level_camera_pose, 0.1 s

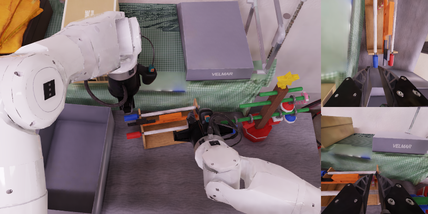R 94 871 404, -13 56 82, 99 0 16, 14. L -90 860 418, 3 98 -19, 16 -19 -97, 25. Camera 876, 0 90 44, 100 0 0
R524718351487556582599500516014 L477715355503598481516481403025

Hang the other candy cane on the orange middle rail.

R525712343485550586599500517013
